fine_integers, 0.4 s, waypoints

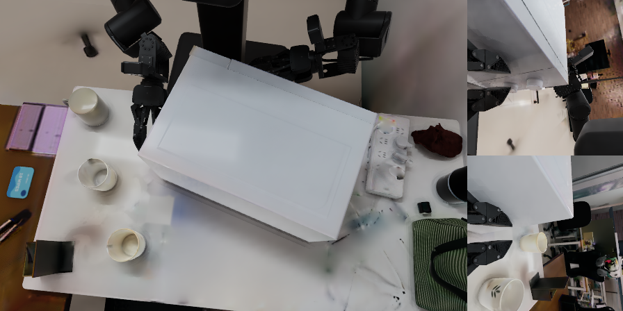R 369 -87 146, 93 10 -35, 7 -99 -11, 24. L 122 133 174, 20 -93 -31, -98 -17 -13, 25. Camera 561 173 915, -27 -5 -96, -20 98 0
36910,-8725,14595,-24817,52,-17108,2445,12153,13269,17380,15512,-14343,12532,2457

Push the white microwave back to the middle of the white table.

36902,-7313,15368,-24461,-68,-16956,2836,14579,13858,18799,15665,-14102,13374,2819
